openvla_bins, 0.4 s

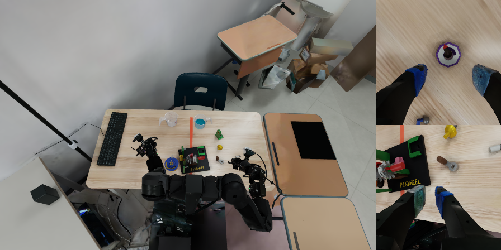R 259 202 1110, -33 -13 94, 91 24 35, 10. L -289 158 1318, -32 23 92, 67 -63 39, 52. Camera 1268, 2 -50 -87

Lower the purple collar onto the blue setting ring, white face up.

128 128 128 128 128 128 27 125 130 137 128 129 129 145
